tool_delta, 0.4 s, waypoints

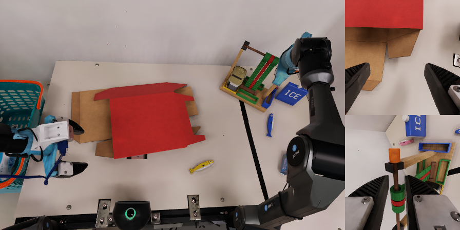R 430 496 486, 34 76 56, -39 65 -65, 27. L -212 622 207, 58 79 19, 25 5 -97, 91. Camera 711, 9 88 47, 99 -10 0

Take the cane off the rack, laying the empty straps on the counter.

R500499500500500500473 L500500500500500500501
